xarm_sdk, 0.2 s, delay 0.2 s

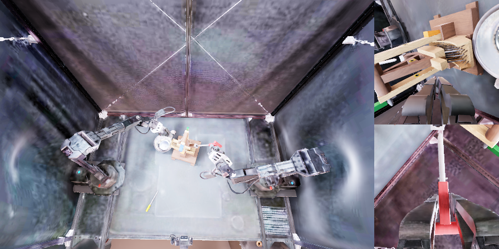R 133 -142 240, 79 31 -52, 19 69 70, 12. L 221 89 153, -17 -81 -56, 39 47 -79, 0. Camera -165 3 1142, 42 -1 -91, 1 -100 1
right.set_servo_cartesian([133.1, -141.7, 240.4, 126.8, 29.0, 131.5])
right.set_gripper_position(165)
left.set_servo_cartesian([221.0, 88.6, 152.9, -125.5, 13.6, 158.9])
left.set_gripper_position(0)

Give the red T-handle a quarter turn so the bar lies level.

right.set_servo_cartesian([133.2, -141.8, 240.4, 126.8, 28.9, 131.4])
right.set_gripper_position(3)
left.set_servo_cartesian([214.9, 91.5, 135.4, -127.9, 5.9, 161.9])
